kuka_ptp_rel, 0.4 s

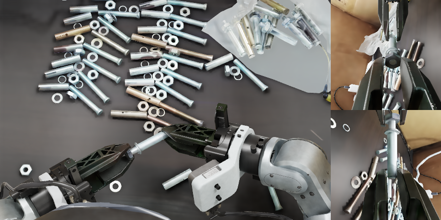R joints -31 -20 5 19 -35 -57 48, 269 -9 89, 24 91 -35, 53 19 83, 10. L joints 0 48 -23 -18 30 -22 -4, 233 49 98, 62 -76 -17, -47 -19 -86, 16. Camera 85 -19 759, 31 3 -95, 9 -100 0

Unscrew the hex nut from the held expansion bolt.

R: PTP_REL {A1 0.28, A2 0.05, A3 0.06, A4 -0.27, A5 -0.18, A6 -0.04, A7 -0.20}
R: GRIP(0.0)
L: PTP_REL {A1 2.32, A2 -1.77, A3 0.19, A4 -2.81, A5 -35.04, A6 8.94, A7 -11.85}
L: GRIP(0.0)
